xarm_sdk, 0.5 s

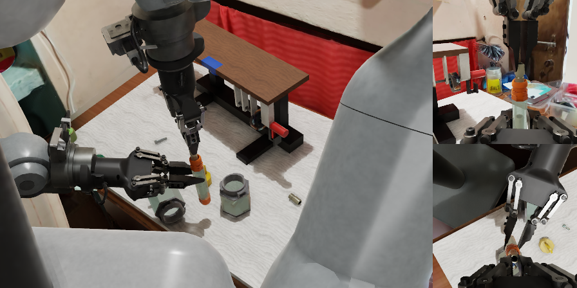R 381 -40 218, 0 0 -100, 86 50 0, 10. L 381 -40 152, 15 -97 -21, -99 -15 1, 20. Camera -123 -199 736, 69 16 -70, 12 -99 -12
right.set_servo_cartesian([381.5, -40.4, 218.0, 180.0, -0.1, 120.1])
right.set_gripper_position(99)
left.set_servo_cartesian([380.7, -39.5, 152.2, 178.1, -77.8, -79.2])
left.set_gripper_position(190)

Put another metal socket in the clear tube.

right.set_servo_cartesian([381.4, -41.8, 214.0, 180.4, 0.0, 119.8])
right.set_gripper_position(222)
left.set_servo_cartesian([380.6, -39.5, 152.0, 178.3, -77.9, -79.5])
left.set_gripper_position(66)
